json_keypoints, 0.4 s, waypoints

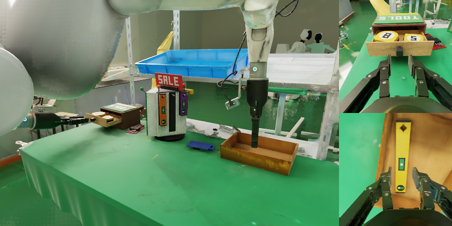R 408 -401 72, -6 -6 -100, 98 18 -7, 38. L 255 350 83, 97 -8 -24, -9 -100 -1, 33. Camera -435 -534 422, 82 49 -28, 51 -86 0
{"right": {"points": [414.8, -393.4, 192.0, 379.5, -406.1, 74.5, 436.0, -395.6, 70.5]}, "left": {"points": [138.5, 359.9, 112.0, 252.3, 323.7, 83.2, 256.9, 376.1, 83.7]}}

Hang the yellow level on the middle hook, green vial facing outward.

{"right": {"points": [416.1, -395.7, 189.9, 376.0, -403.4, 73.3, 433.2, -394.0, 67.6]}, "left": {"points": [138.6, 360.0, 112.1, 252.4, 323.2, 83.3, 257.1, 376.8, 83.9]}}
